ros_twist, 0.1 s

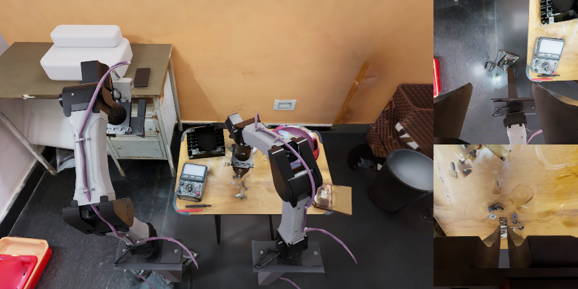R 277 -77 46, 5 3 -100, -11 -99 -4, 9. L 273 269 312, 48 -1 -88, -3 -100 -1, 87. Camera -178 -24 905, 57 4 -82, 2 -100 -3

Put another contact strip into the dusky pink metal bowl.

right_twist: {linear: {x: 0.172, y: -0.218, z: 0.055}, angular: {x: -0.04, y: -0.11, z: 0.04}}
right_gripper: {position: 0.000}
left_twist: {linear: {x: 0.000, y: 0.000, z: 0.000}, angular: {x: 0.00, y: 0.00, z: 0.00}}
left_gripper: {position: 0.087}
